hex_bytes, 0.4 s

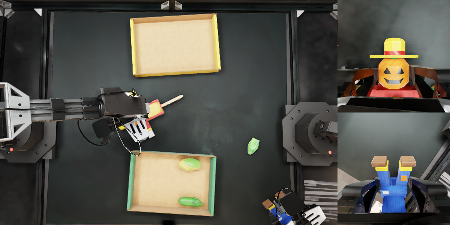R 345 794 -244, -13 97 18, 84 2 54, 53. L -121 825 36, -24 97 -11, -45 -1 90, 42. Camera 847, 0 100 7, 100 0 0

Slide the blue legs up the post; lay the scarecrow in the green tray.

A207C387075277C9FC5F08008008008008008008F8
